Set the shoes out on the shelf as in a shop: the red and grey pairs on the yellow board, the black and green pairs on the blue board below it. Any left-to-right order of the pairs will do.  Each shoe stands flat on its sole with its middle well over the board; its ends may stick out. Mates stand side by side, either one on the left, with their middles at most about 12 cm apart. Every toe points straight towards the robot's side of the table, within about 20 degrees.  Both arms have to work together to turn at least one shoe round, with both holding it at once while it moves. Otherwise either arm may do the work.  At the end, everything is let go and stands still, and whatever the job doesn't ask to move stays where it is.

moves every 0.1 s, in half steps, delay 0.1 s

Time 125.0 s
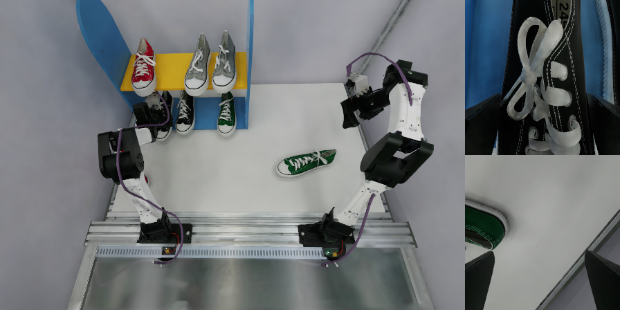C562 R611672376475589538585502552085 L410703413504544589600500496080

R514496501502506498500 L506542520478494497490
R514496501502506498500 L504540509480494498490
R510496502 L505534503484496499490
R505496503 L508532502488496499490
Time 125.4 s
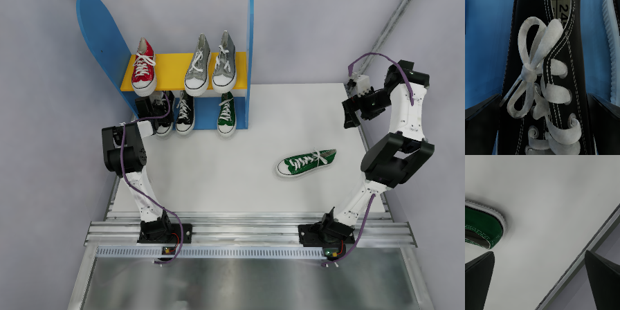C562 R613672376477589538586501550085 L410706419505549587600499495080

L507530497488496499490
L508528493490496500490
L508526493492496500490
L507524495492496500490
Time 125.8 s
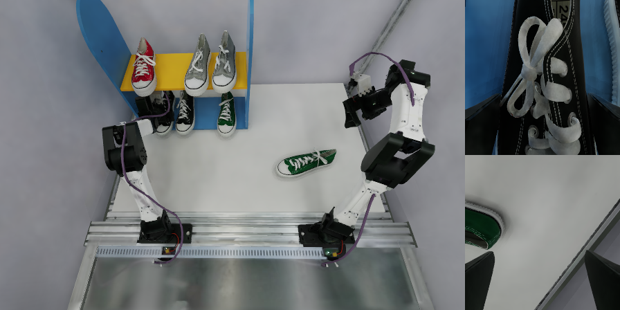C562 R613672376477589539587500549085 L410706420505550586600498496080

L508508502502496500514
L508490510511496498507
L509470508519496498507
L507456497523498499500
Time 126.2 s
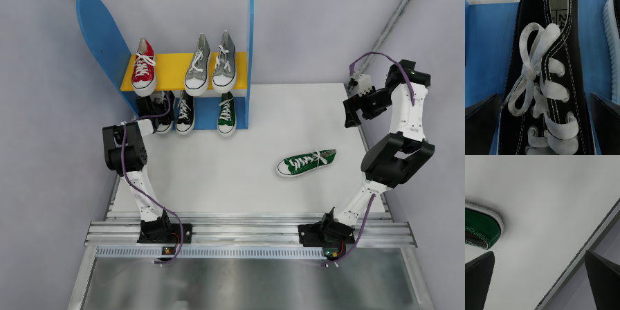C562 R613672376477589539587500549085 L410705421504547588600500496085

L506468483515496497500
L506476471509496496500
L506468464509498496500
L505464456511500498500
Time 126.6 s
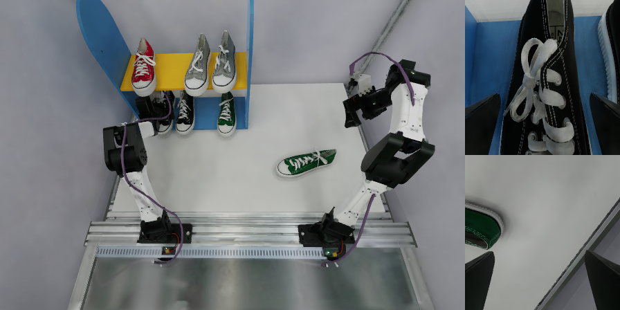C562 R613672376477589539587500549085 L410702422503540592600501496085

L503474417507500497500
L502484384
L501498351497502495500
L499502340493502494500
